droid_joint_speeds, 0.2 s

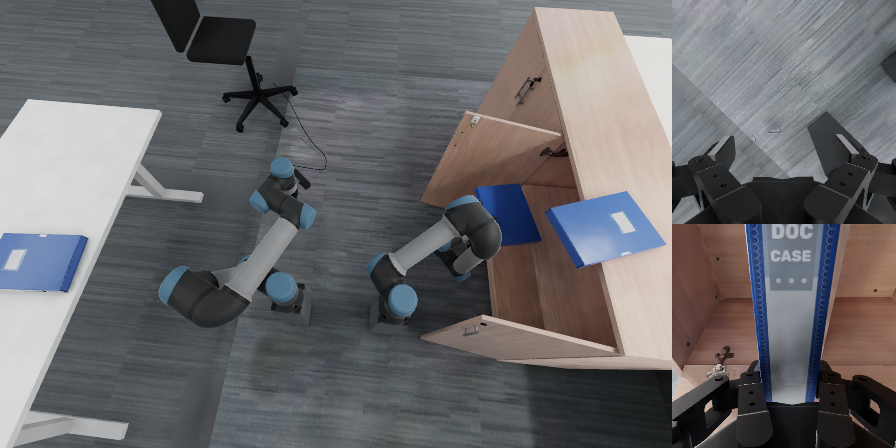R joints -235 -31 119 -268 -95 90, 451 -694 480, 50 -86 1, 0 -1 -100, 36. L joints -205 -117 117 -90 -89 17, 329 246 686, 1 1 -100, -67 -74 -1, 85. Camera -269 -6 1855, 41 4 -91, 11 -99 0

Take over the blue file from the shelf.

[-0.31, 0.12, 0.14, -0.26, 0.98, -0.03, 1.00, 0.00, 0.00, 0.00, 0.00, 0.00, 0.00, 0.00]
